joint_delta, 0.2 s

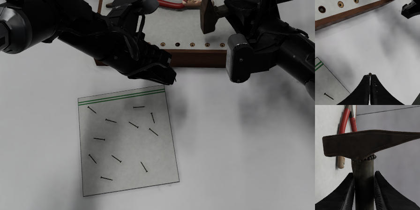R joints 23 124 -59 -22 -48 -72, 472 -41 122, 75 62 -22, 27 1 96, 21. L joints -18 112 -72 -50 52 37, 354 65 105, 1 -64 -77, -38 -71 59, 0. Camera 3 3 707, 44 11 -89, 7 -99 -9

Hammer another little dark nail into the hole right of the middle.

R500500500500500500479 L506519479478449632499
